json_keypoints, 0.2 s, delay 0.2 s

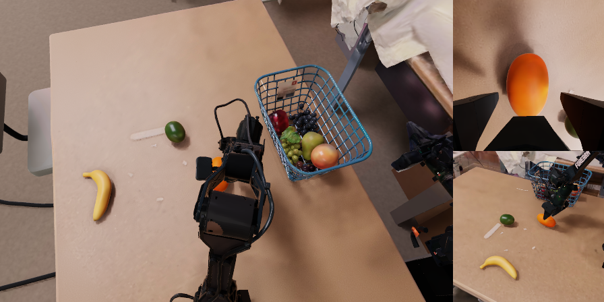R 337 -100 53, 33 22 -92, 17 94 29, 80. Camera 4 -15 842, 45 -13 -88, -26 -97 1
{"arm": {"points": [297.2, -127.0, 163.3, 328.2, -147.3, 38.8, 345.4, -53.4, 67.7]}}

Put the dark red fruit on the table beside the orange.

{"arm": {"points": [292.7, -149.1, 256.8, 326.4, -182.4, 135.8, 333.3, -84.0, 151.9]}}
